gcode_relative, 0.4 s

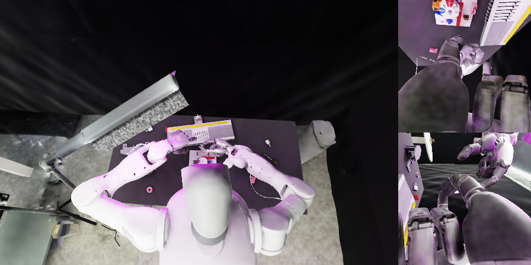R 406 18 175, -26 97 -2, -78 -20 59, 18, tips -42 -82 196, -42 -110 197, -26 -79 97, -5 -80 91, 14 -85 82. L 409 93 221, 20 -27 -94, 78 -54 32, 55, tips -48 71 195, -48 138 196, -22 83 95, -3 85 90, 15 90 78. Camera 7 29 1301, 40 1 -91, 1 -100 -1

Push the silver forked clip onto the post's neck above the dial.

T1 G91 G1 X0.0 Y0.0 Z0.0 A0.0 B0.0 C0.0 S0.0
T2 G91 G1 X-1.9 Y-9.1 Z8.3 A0.5 B-2.0 C-2.2 S57.4
